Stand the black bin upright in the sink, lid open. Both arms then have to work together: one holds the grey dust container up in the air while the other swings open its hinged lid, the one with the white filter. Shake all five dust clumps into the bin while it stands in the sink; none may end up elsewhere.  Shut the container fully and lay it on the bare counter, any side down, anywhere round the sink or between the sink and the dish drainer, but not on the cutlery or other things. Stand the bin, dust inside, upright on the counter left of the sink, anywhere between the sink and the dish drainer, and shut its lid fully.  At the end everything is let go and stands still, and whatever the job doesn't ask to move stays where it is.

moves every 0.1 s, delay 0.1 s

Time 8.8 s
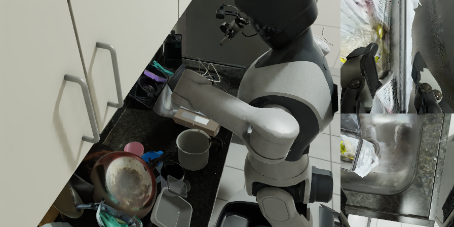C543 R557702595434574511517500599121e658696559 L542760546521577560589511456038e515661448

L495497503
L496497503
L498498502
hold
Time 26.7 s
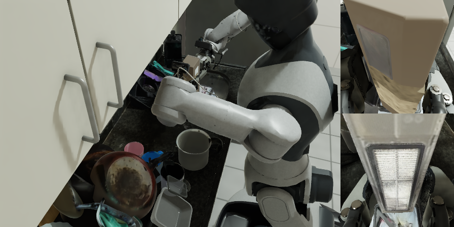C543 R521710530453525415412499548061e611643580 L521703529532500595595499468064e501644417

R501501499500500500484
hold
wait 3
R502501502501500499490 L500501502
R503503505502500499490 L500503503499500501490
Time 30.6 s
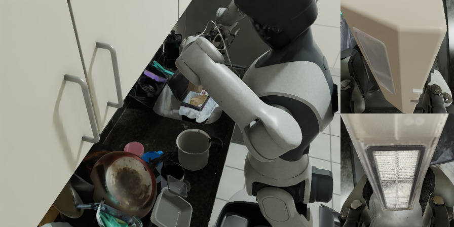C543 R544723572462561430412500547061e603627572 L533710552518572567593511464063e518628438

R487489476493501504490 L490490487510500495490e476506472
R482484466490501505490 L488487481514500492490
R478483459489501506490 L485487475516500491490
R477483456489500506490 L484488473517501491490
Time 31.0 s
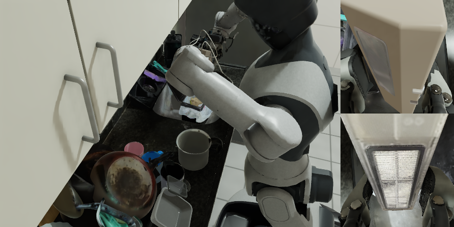C543 R537717559457548424413500549061e603627572 L529706545524557579593509465063e510631426

R476485455489500506490 L484490472516501491490
R476487454489501506490 L484492471516501490490
R476489453489501506490 L485495471516501490490
R476491453489500506490 L485496471516500490490
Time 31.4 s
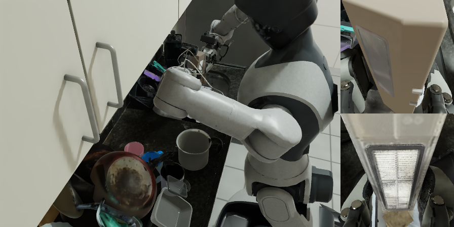C543 R528712543452533419414499550061e602628572 L524702535531536588593506465063e503637413

R480494460490500506490 L487498476512500492490
R483496467490500505490 L489500480509500493490
R488498477492500504490 L492500487506500495490e495515486
R491499484494500503490 L495501491504500497490
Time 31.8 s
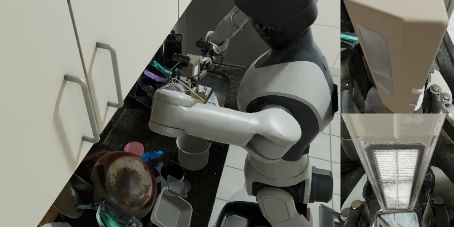C543 R521709528450518415414500551061e597632574 L519701526534518592594502465063e499644403

R494499490495500503490 L496500496
R496499494497500502490 L497499498
R497499497 L498499499
R498498498
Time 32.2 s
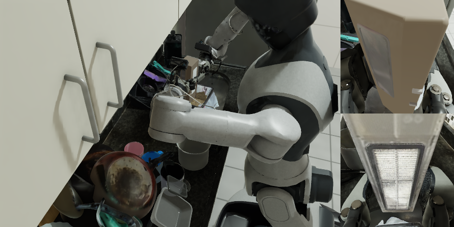C543 R519709525449512415414500551061e595636575 L518702524535515593594501465063e498647401

R499498499
R499499499
R499499499
R499498499
R499498499
R499499499
R499499499
R499498499
R499498499
R499499499
R499499499
R499499499499500501518
R499499499499500501518
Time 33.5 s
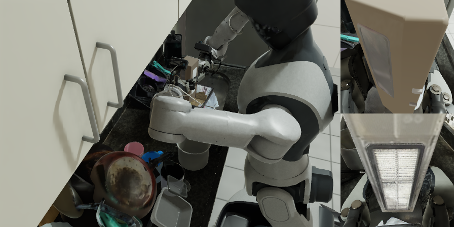C543 R519709524450512414414500551062e595636575 L518701524535515593594501465063e498647401

R499499500500500500514
R498499502
R498499502
R498499502
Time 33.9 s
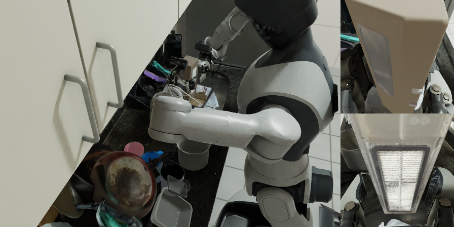C543 R519709524450511414414500550077e595636575 L518701524534515593594501465063e498647401

R499500501
R502499506 L500501499
R505499510 L500502498499500500490
R510497520 L496507493492499504490
R515496528 L493513488486499507490
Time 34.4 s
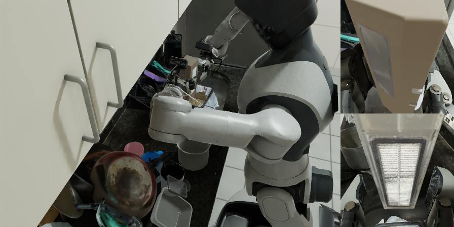C543 R520708527450511414413500550077e597635575 L517702524534517592594501465063e499645401

R517495538502504499500 L487517482479498510490
R519495543503507498500e536497504 L484522477473497513490
R520494545504510497540e538492500 L482522473470497515490
R519494546505512496540 L483523472468497515490
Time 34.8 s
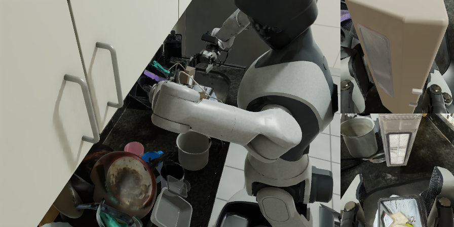C543 R528707541446515417417502555083e606634576 L512710516526551582595504468063e503633400

R519495545506513495531 L483527473468497516490
R518494545506514495513 L483530474468497516490
R519494545506513494500 L482537475468497516490e515489540
R520495545507513494500 L482542476468497516490e513500548
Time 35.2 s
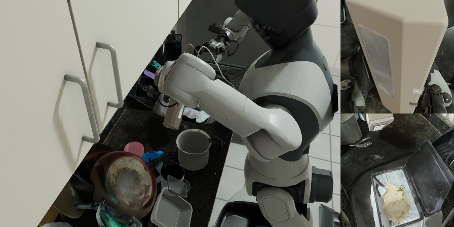C543 R536706560433526430428503570119e615627572 L505722505507586550595510469063e511622411

R519496546507513494500 L487547479470497514490
R520496546507513494500e510486488 L488551480470497513490
R517495541506512495500e508489490 L490547483476498510490
R515495536505511495500 L493541488483499508490
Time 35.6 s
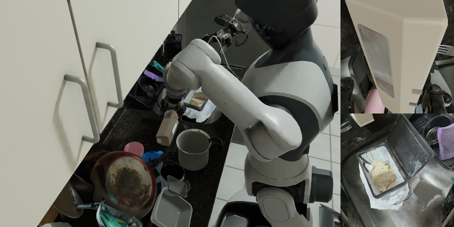C543 R543704577425537446442502582119e618621567 L500740497487599510594515468063e516625431

R511497525504507496500 L495532491490499505490e495528517
R508498517503504498500 L499525495495499502490e490525505
R503499508 L500516498
R501500503 L500509499
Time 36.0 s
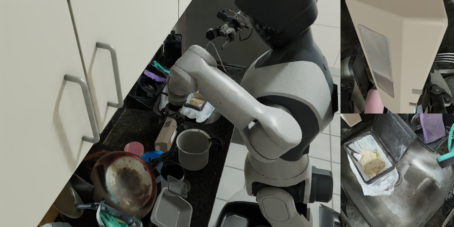C543 R547703586422543455450500587119e619618565 L498752494481598498593517468062e515634439

L500505499500500500527
L500505498499500500527e493508496
L501505497499500500523e494507496
L501503498500500500507
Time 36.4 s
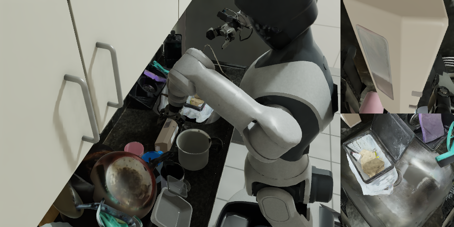C543 R548703587422543455450500587119e619618565 L498753494481598497593517468084e514636438

L500502498
L499501498
L499501498
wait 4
L500494499
L500487500
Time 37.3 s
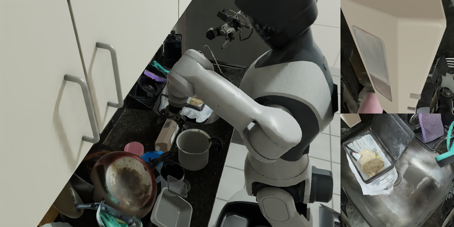C543 R548703587422543455450500587119e619618565 L498753494481598497593517467088e513636438

L501471503
L502459503501500499500
L510456511507501497500e498478476
L518459517511502494500e495482472
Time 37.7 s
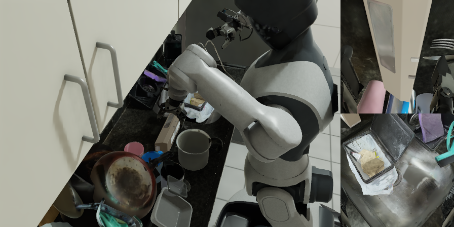C543 R548703587422543455450500587119e619618565 L499742494482598498593516468088e514631434

L536471526518505489471
L546481534524506486471
L554491536526507484481
L557496539528506483500
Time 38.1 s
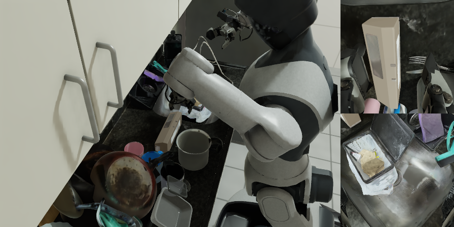C543 R548703587422543455450500587119e619618565 L516731508502595532593510465061e509629423

L555501542527506482500
L550503546526507482500
L538506545522506485500
L530508543519504487500e492545516
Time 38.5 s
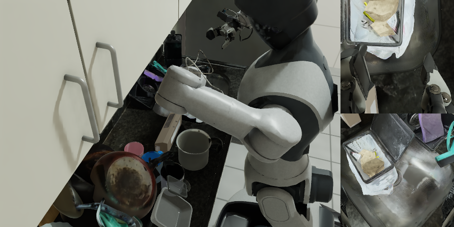C543 R548703587422543455450500587119e619618565 L533731524524576560591504459060e504639421

L520506532513503491500e497532515
L514505520508502494500
L506502510504501498500
L503502503
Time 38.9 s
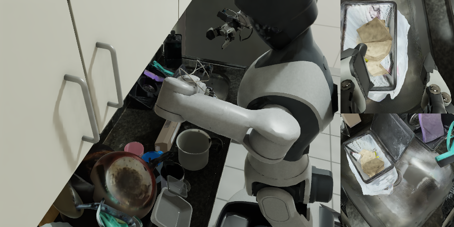C543 R548703587422543455450500587120e619618565 L541733535534562571590501456060e502651425

hold
hold
L500505501497500501470
L498510500495500502470
